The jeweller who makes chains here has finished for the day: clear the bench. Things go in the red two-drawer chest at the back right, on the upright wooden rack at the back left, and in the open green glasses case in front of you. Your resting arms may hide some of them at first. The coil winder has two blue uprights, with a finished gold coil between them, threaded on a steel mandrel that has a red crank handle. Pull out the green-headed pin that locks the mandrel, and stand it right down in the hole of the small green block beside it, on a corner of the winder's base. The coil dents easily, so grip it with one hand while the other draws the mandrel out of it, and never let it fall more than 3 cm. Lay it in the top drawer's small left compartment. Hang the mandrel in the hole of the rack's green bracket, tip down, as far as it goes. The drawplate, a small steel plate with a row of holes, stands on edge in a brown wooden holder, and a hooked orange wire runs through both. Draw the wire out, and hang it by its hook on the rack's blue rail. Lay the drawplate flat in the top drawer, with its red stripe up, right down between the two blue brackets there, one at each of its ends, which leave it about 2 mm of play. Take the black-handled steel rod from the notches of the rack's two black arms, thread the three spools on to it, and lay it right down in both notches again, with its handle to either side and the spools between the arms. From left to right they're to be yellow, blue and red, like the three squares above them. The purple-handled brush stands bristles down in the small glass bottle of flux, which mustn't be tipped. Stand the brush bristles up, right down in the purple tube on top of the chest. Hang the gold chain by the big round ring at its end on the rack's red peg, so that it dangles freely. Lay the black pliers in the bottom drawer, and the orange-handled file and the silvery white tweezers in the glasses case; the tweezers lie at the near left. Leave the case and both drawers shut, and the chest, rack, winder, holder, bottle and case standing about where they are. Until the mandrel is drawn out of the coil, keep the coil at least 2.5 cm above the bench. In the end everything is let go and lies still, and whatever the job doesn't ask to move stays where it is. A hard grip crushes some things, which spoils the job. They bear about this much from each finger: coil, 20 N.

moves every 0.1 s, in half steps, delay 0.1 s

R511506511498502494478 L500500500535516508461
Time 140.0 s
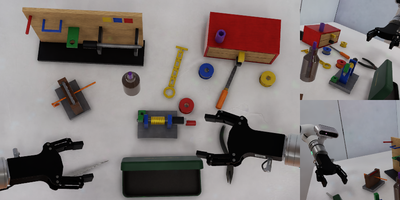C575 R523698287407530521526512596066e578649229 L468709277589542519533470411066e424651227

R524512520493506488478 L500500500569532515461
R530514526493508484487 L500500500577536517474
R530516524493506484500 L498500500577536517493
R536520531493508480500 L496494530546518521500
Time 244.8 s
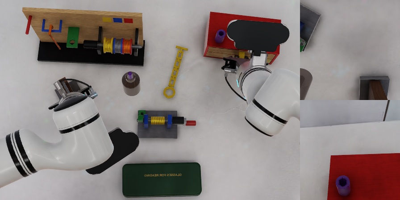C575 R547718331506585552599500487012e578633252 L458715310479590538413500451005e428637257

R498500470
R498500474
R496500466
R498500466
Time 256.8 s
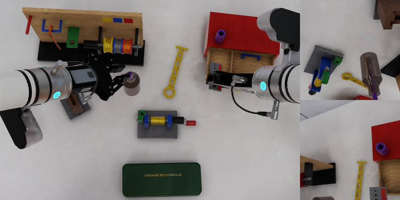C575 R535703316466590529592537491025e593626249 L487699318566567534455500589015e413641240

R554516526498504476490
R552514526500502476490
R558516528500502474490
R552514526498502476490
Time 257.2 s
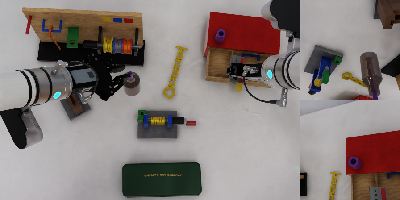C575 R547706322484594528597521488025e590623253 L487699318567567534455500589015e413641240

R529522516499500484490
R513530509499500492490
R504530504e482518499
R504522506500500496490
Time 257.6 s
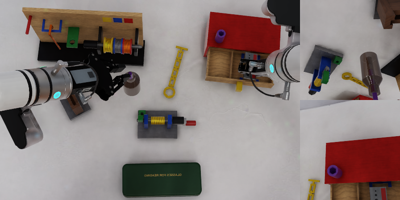C575 R550711323489595528598515488025e587623255 L487699318566567534455500589015e413641240

R502520502
R502516504
R502512504
R502510504
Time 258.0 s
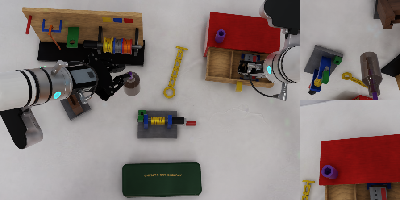C575 R551714324490596527598514487025e584625255 L487699318566567534455500589015e413641240

R502510502502500498490
R502510502
R502510502
R502506502
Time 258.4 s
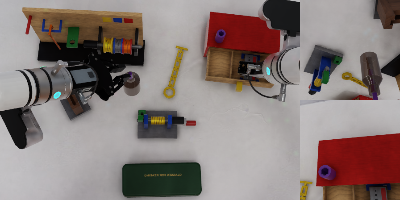C575 R551716324491596528598513487025e584626255 L487699318566567534455500589015e413641240

hold
hold
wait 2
R500502502 L502504500498500500505
R500504502 L504508502498500500505
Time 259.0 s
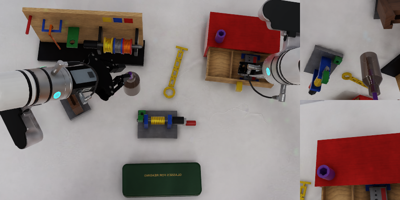C575 R551717324491596528598513487025e584626255 L487699318566567533454501589018e413641241

R500504502 L506510504
R500506500 L508508503
R500504500 L508508503
R502502500 L508510503
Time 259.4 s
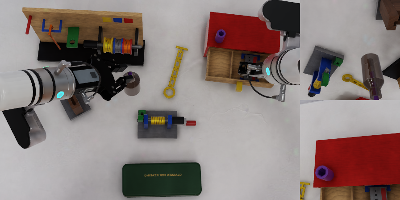C575 R551717324491596528598513487025e583626256 L488701319566567533454501589019e414641241

R504502500498500494490 L506510504
R502502500497500490490 L508508503
R500502500499500492490 L506504504
R500502500500500494490 L504504504
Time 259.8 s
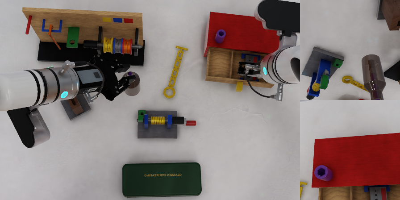C575 R552718325496596527599508487025e581626257 L489703319566567533455501589019e415642242

R500502498499500492490 L504506504
R500502498499500492490 L504506502
R500502498497498492490 L506506502
R500502500497500492490 L506508504
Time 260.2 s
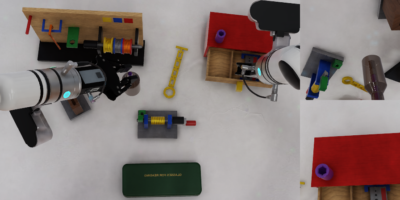C575 R552718325501596527599503487025e578625258 L490704320566567533454501589019e416642242

R500502500500500494490 L506504504
hold
hold
hold
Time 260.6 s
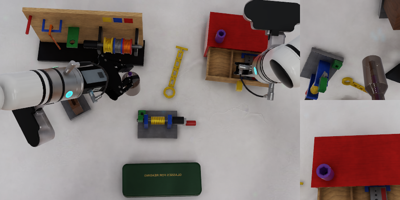C575 R552718325502596527599501487025e577625259 L490705320566567533455501589019e417642242

hold
R500502498498500500514 L500500500502502500481
R500502498498500500510 L500500500500500500481
R500502498500500500507 L500500500500498500491
L500500500502500500494
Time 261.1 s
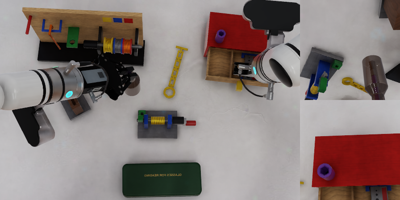C575 R551718325502596527599501488034e576625259 L490704320566567533455500589007e417642242

L500502498500500500494
L500500500498500500494
R502488496
R502480494
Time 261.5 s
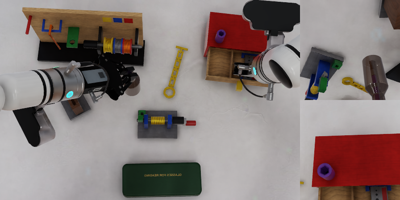C575 R552717324503596526599501488034e578625259 L491705320567567533455501589007e417642242

R500476496
R500480498
R500482500
R500484502
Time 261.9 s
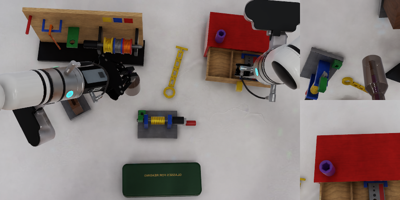C575 R552714323503597526599500488034e579624258 L490705320566567533455501589007e417642243

R498486502
R498486502
R498486500
R498488502
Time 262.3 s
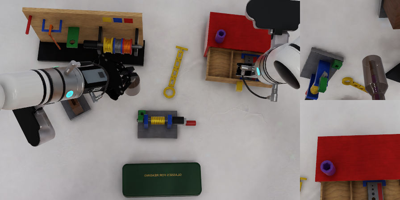C575 R552712322503596526599500488034e580623259 L491705320566567533455501589007e417642243

R498492502
R498494504
R498496504
R498496504
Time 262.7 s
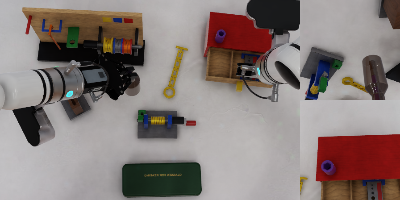C575 R552711322503596526599501488034e581623259 L491705320566567533455501589007e417642243

R498496504
R498496504
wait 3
R500500500499466490486
R500500500499430480486
R498500500496420478491
R500498502496420478500
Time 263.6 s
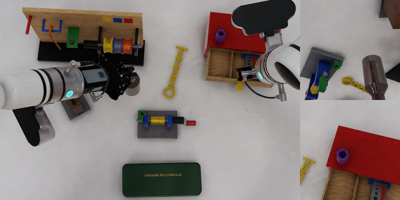C575 R551711322503596526595489529020e581621259 L491705320566567533455501589007e417642243

R502498502498420478500
R502500500498422478500
R500500500498422478500
R500500502498420478500
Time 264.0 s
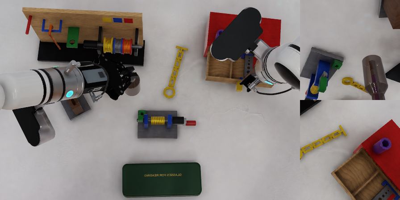C575 R551711322503596526558477578020e583619260 L491705320566567533455501589007e417642243

R477488488512454495500e536510477
R454476471525488514500e563526453
R472486474519498511500
R480488475519498509500
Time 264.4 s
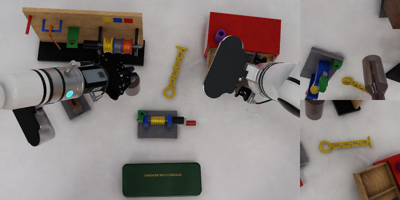C575 R544707319494592540543466584020e590621254 L491705320566567533455501589007e417642243

R460476473527498514500
R468488472517496511500
R472488476519496511500
R456478471527498516500
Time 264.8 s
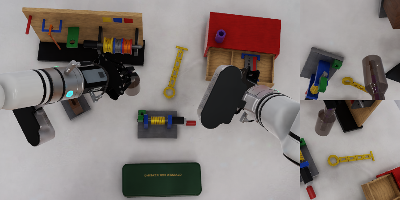C575 R536703314485583554545457578020e595627246 L491705320566567533455501589007e417642243

R464488471517496511500
R464488473519498511500
R454476471527498516500
R460490469517496513500
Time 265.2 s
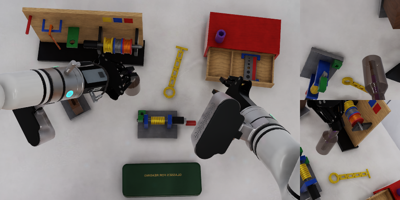C575 R529699309477572565547450572020e597634236 L491705320566567533455501589007e417642243

R468488476517498511500
R464482476521498513500
R458486469517498513500
R479492485511500507500
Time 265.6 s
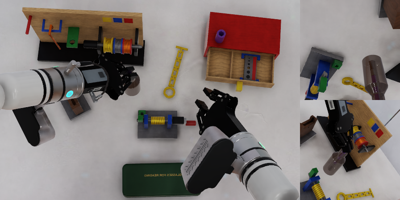C575 R522696304471560574551444565020e595642223 L491705320566567533455501589007e417642243

R479494487509500507500
R481492487510498505500
R479494483508498505500
R485494489506500506500
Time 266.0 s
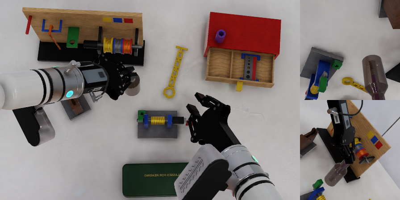C575 R519694303468554578552442562020e594645217 L491705320566567533455501589007e417642243

R485496489506500506500
R487498491506500504500
R487498491504498504500
R487496491504498504500
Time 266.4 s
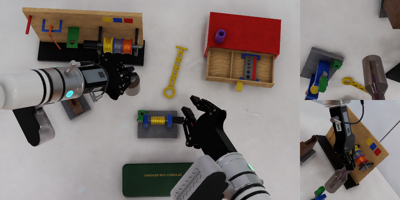C575 R516692301466550580554441560020e592646212 L491705320566567533455501589007e417642243

R489498493504500502500
R494502494
R496502496
hold
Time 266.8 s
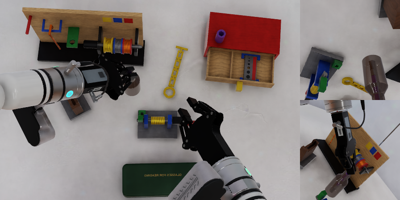C575 R515692300466548581555440559020e591647210 L491705320566567533455501589007e417642243

R498502498
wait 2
L500492500
L498484500
L498476500
L498472500
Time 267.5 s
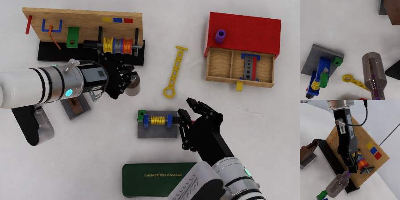C575 R515692300466548581555440559020e591647210 L491702320567567533455501589007e416641243

L498470500
L498468500
L498464502
L498460502
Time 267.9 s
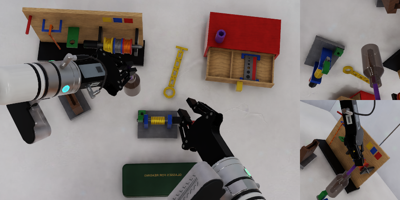C575 R515692300466548581555440559020e591647210 L490695320567567533455502589007e414639244

L498460502
L498460500
L498460500
L498458502
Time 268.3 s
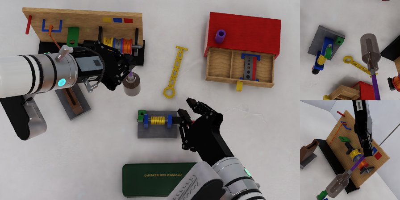C575 R515692300466548581555440559020e591647210 L490685320567567533454502589007e411636246

L498458502
L500458500
L512458499498500498494
L526456498494500494494
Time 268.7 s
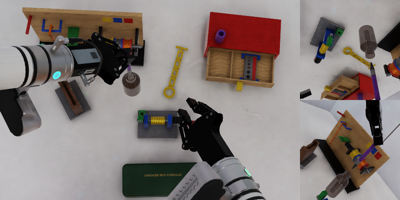C575 R515692300466548581555440559020e591647210 L491678320567567533454503589007e411634248

L546488495487500487494
L558522494481500483494
L549530490483500487494
L543532485485500487494
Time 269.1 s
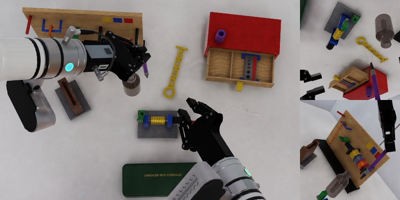C575 R515692300466548581555440559020e591647210 L500680319573564525454518587007e415635251

L533544484483500485494
L527544482483500487494
L517532485487500489494
L511524487489502491494
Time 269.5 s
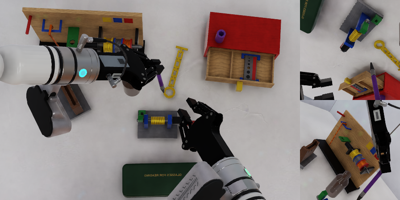C575 R515692300466548581555440559020e591647210 L504687316578560519456529585007e420638251

L507524487489500493494
L507518489494500494494e516512495
L505514490496502494494
L503516490496502496494
